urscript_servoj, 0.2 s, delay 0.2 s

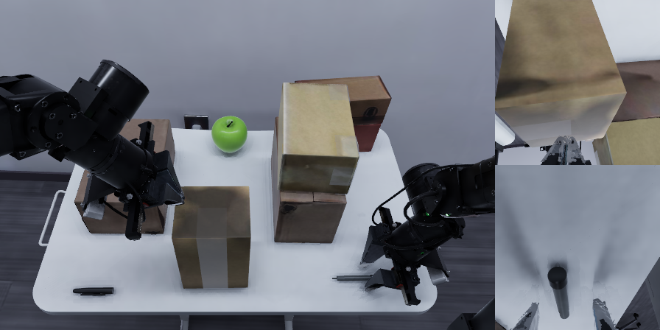R joints 1 90 30 -29 -22 90, 196 -237 33, -2 37 -93, -100 0 2, 37. L joints -35 76 58 -46 17 -126, 227 81 214, 14 -50 -86, 99 0 16, 0. Camera -120 -4 698, 65 -3 -76, -2 -100 2
servoj([0.0097, 1.5771, 0.5301, -0.5074, -0.3756, 1.5686]) # right
rq_move(146) # right
servoj([-0.6158, 1.3298, 1.0090, -0.7976, 0.3052, -2.2035]) # left
rq_move(255) # left

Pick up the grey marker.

servoj([0.0096, 1.6568, 0.5055, -0.3978, -0.3756, 1.5591]) # right
rq_move(143) # right
